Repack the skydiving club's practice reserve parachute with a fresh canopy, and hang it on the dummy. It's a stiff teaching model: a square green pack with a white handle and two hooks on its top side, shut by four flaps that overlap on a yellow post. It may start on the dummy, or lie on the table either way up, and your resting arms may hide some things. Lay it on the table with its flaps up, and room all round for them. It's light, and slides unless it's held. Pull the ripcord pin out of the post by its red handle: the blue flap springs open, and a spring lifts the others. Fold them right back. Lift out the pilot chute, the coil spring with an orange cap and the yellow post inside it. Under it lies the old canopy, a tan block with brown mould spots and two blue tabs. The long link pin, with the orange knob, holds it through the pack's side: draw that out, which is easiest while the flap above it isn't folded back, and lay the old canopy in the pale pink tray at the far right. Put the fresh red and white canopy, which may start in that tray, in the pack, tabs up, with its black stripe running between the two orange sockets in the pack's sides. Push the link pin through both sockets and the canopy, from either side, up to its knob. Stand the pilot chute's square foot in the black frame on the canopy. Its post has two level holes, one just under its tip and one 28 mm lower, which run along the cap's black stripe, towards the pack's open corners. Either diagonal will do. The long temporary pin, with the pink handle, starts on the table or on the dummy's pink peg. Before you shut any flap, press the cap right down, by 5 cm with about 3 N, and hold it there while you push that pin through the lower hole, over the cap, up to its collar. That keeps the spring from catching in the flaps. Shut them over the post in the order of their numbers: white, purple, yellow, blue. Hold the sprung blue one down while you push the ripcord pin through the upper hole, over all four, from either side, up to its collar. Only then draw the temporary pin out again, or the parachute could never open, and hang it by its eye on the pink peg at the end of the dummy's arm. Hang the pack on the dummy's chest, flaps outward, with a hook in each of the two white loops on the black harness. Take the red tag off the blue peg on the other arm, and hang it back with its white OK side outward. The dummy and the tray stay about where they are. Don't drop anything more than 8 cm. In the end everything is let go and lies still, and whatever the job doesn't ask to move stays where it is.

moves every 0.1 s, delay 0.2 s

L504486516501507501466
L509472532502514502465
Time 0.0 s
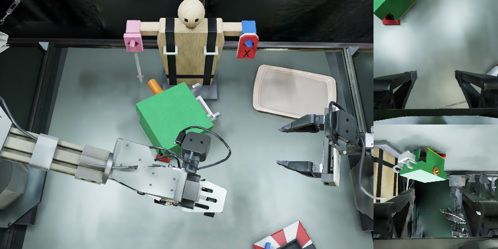C567 R549663307414547518481503402064 L504679282514598512404511526064

L514466542503515502479
L515468545502513501500
L513475536502511500500
L513481535502512500500
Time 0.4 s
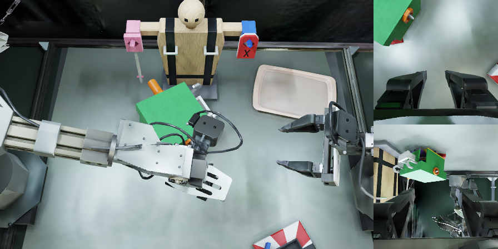C567 R549663307414547518481503402064 L505672291512599512410505543030

L514483538502514500500
L513488533502511500500
L513489536502510500500
L514489538502513500500
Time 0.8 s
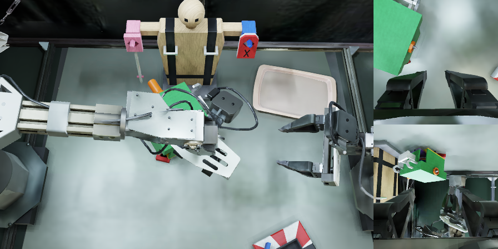C567 R549663307414547518481503402064 L509667302511599512418502558030

L512490533502510500500
L512495536502510500500
L513499538503513500500
L512499532502511499500
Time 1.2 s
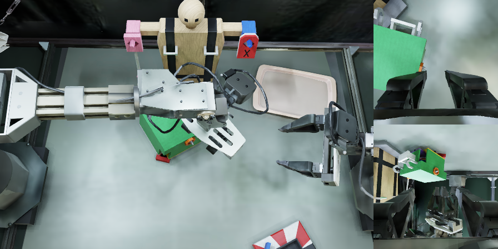C567 R549663307414547518481503402064 L512666313509599512428498570030

L511503534502510499500
L512506532502510499500
L511507531502510499500
L510503525502507498500
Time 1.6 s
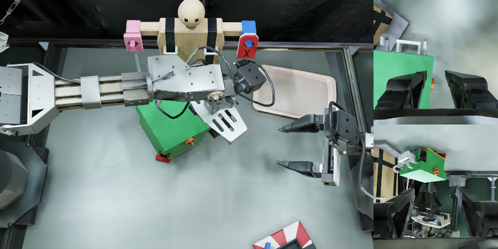C567 R549663307414547518481503402064 L515670323508599513441495580030

L508504518502503498500
L508505511501501497500
L507504509501501497500
L506503509
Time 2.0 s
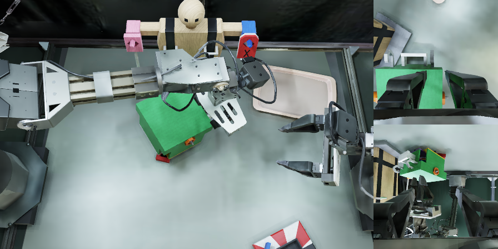C567 R549663307414547518481503402064 L517674329508599513448493585030

L504504509
L503504509
L503503508
L502504509
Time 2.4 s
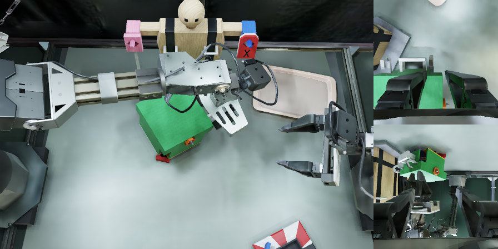C567 R549663307414547518481503402064 L518677330509599513449493586030

L502502507501500499500
L501500506
L501496506
L501496506
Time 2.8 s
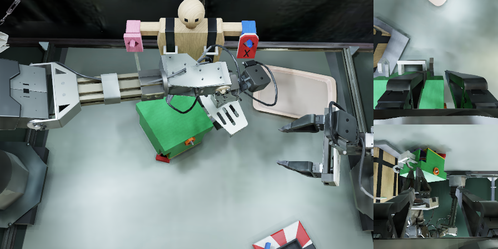C567 R549663307414547518481503402064 L519680331509599513449493586030

L501496506
L501496506
L501495506
L501496506
L501495506
L501495506
L501495506
L501495506
L501495504
L502495503
L502496501
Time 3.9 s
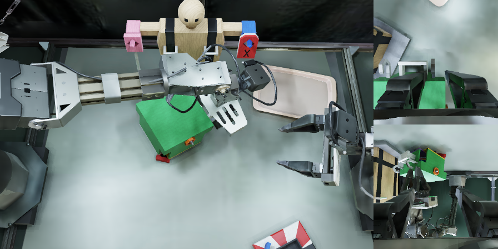C567 R549663307414547518481503402064 L519680332509599513449493586030

L501495501
L501495501
L502496501
L502496501
L501495501
L502496501
L501496501
L501495501
L501496500
L501496501
L502496501
L503502501
L503508502
L503511502
L501513502
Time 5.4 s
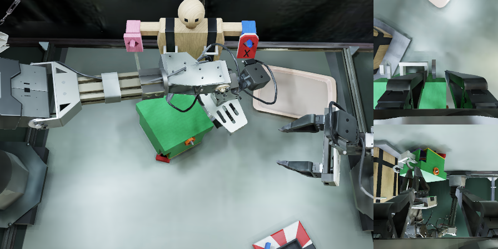C567 R549663307414547518481503402064 L519680333510599514449493586030

L500513502
L500508502
L500507502
L500508501
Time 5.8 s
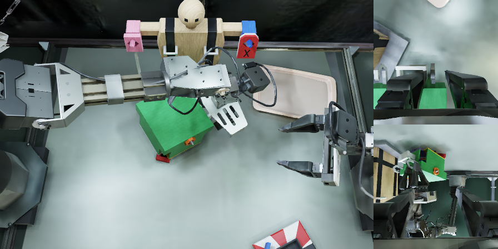C567 R549663307414547518481503402064 L520684333510598514449493586030

L500510502
L501510501
L500507501
L500504501
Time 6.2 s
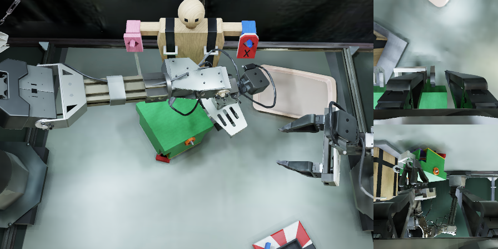C567 R549663307414547518481503402064 L520686333510598514449493586030

L499502500
L499502501
L499502501
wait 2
L499501500499500500470
L500501501499500500470
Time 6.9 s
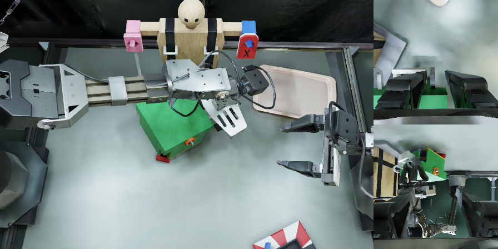C567 R549663307414547518481503402064 L520687333510599514449493586030

L500501500500500500484
L500501500500500500494
L500501500500500500494
L500501500500500500494
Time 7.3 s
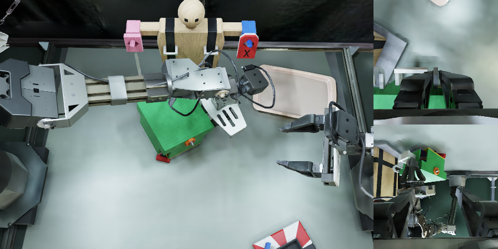C567 R549663307414547518481503402064 L520687334510599513449494586007

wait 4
R502497502499501492464 L500487497503500494494
R504493504498502485464 L499473495506500488494
R508488505497503480478 L498462487509500485493
R512486504497503479500 L499455479510500483493
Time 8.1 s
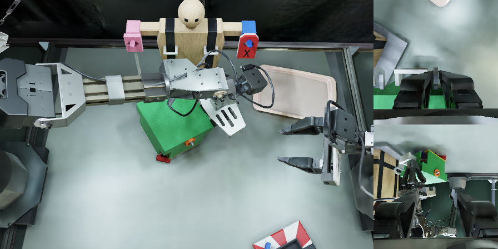C567 R550662308417552519480504402041 L520687334513598515448494585007

R511486501493502483500 L498457468510501484494
R508486499489502487500 L496463462509501485494
R504490500490502492500 L497472469506502489494
R497494499487502498500 L496474471506501490494
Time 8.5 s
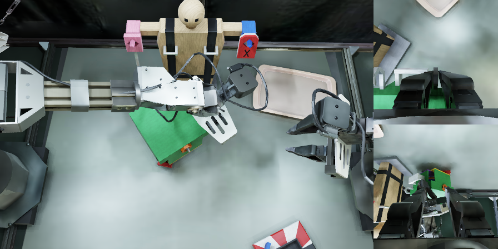C567 R553658308431570516480503402029 L518677328529592525445494583007

R491497497483501502500 L494472470507500488494
R491498498485502502500 L496474475506501490494
R489496498484503503500 L497473470508502488494
R487496495482501504500 L495471470509501486494
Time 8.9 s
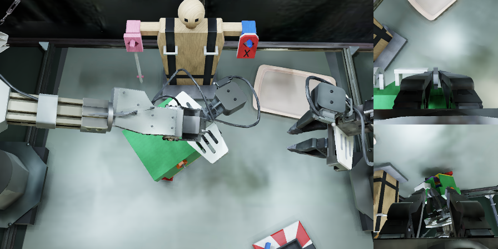C567 R552656308433574506479489403029 L515671318539587532444495582007

R490496497485501503500 L497474476508502489494
R489496498483501503500 L497473472508503488494
R486496495481500504500 L495473471510501486494
R484495495478501505500 L495471467512501483494
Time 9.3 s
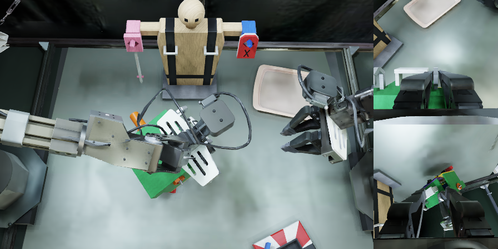C567 R549656307430571493480471406029 L514665309549578538443496582007

R484494495477501505500 L495470464513502483494
R483493494476501506500 L494473467513502483494
R483493495476501506500 L494474470514502483494
R483492495477501506500 L494476473514502483494
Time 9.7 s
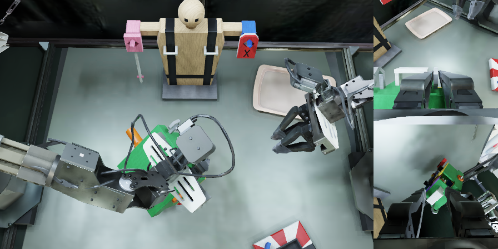C567 R544655305427564476482449416029 L511658298562563547441499580007

R483491495477500506500 L494477473514502483494
R484491495477500507500 L495478475514501483494
R484491496478500507500 L495481475514501484494
R484491496478500507500 L496487478515501484493
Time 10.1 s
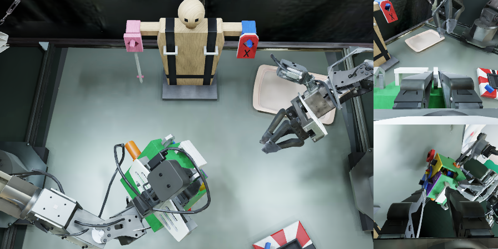C567 R538654303423551461484427434029 L509652289573542553441501581007

R483490495478500507500 L496491478515501484494
R484490496478500507500 L497493481515500484494
R485490496478500507500 L497494482515501484493
R485489496478500508500 L497495484515501484493
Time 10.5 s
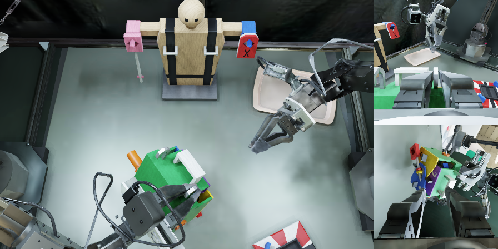C567 R532653302421535450489411455029 L507649282579519558441502581007

R485489496478500508500 L497497486514501484494
R482489494478500508500 L498499488514501483494
R481489491478500508500 L498500490514501483494
R487489491486499506500 L498499493511501489493
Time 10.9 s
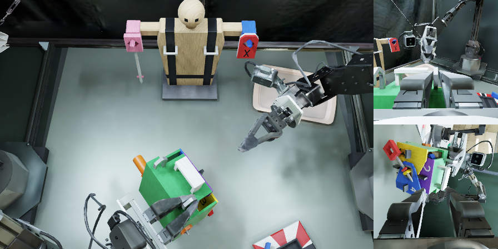C567 R527652302418516445494402481029 L507648278581496558442502581007

R489491491493499505500 L498498494508501492494
R490491491497499504500 L498498495507501493494
R490491489498499504500 L499499496506501494494
R491492490498499503500 L499499496505501495494
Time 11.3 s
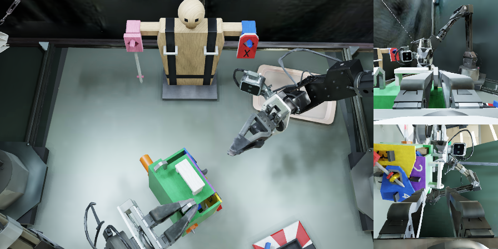C567 R522651300418504443498400496029 L506649276580480557442502582007

R492493492498499503500 L498498498505501495493
R493493492499499503500 L498498498505500495494
R494493492499499503500 L498498499504500495494
R494493492499499503500 L499498499504500495494
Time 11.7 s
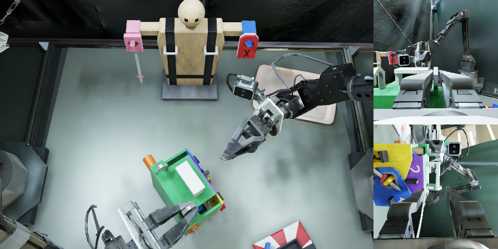C567 R518651297418502443499400498029 L506650275580475555444501583007

R496493494499499503500 L499497499503500496493
R498492496499499503500 L499496499503500497494
R500492497500500503500 L499497500502500498493
R501492497 L499496499502500498494
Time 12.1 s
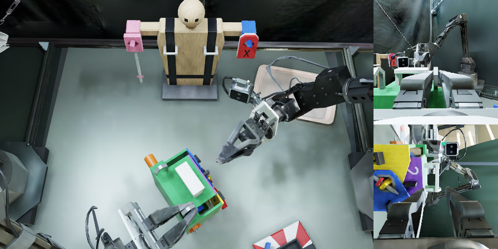C567 R516651296418501443499400499029 L506650275579471554444501583007

R501492496 L499496500
R502492495500499503500 L499496500
R502492495500498503500 L499497500
R502492496499499503500 L499497499
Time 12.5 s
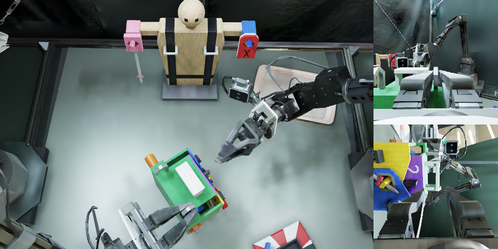C567 R516651296417502444499400499029 L506650275579471554444501583007

R502492496500499503500 L499497499
R502492496500499503500 L499498499
R502492496500499503500 L499497499
R502492496500499503500 L499497499
R502492496500499503500 L499497499
R502492496500499503500 L499497499
R502493495500498503500 L499497499
R502492496499499503500
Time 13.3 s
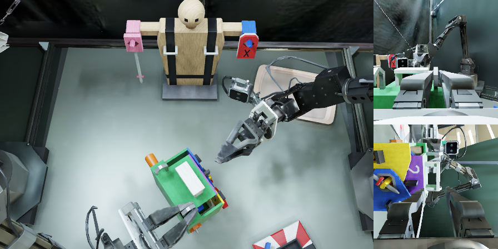C567 R516651296417501444499400499029 L506650275579470554444501583007

R502492496500499503500
R502492496500499503500
R502492496500499503500
R502493496500499503500
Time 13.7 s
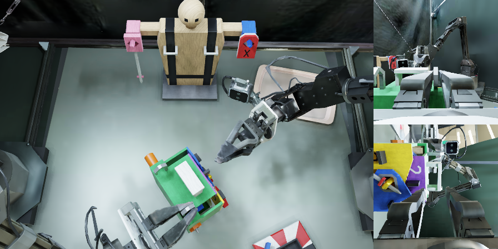C567 R516651296417501444499400499029 L506649275578469554444501583007

R502492496500499503500
R502493496500499503500
R502492496500499503500
R502492496500499503500
R502492496500499503500
R502492496500499503500
R498489493
R494486491500500502500
R490484489
R489483488500500502500
R490485489
R491486490500500503500
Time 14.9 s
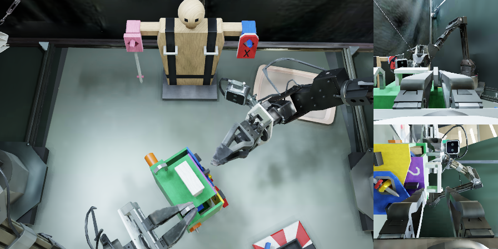C567 R513651295417503444497400500029 L506649275578469554444500583007

R493488491500499503500
R496489493500499503500
R496490494500499503500
R495491493499499503500
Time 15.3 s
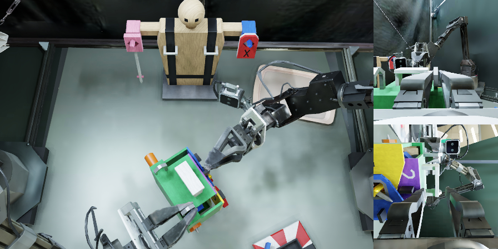C567 R510650292417503445497400499029 L506649275578469554444500583007

R494492491499499503500
R495493491499499503500
R497492493500499503500
R499492496500499503500
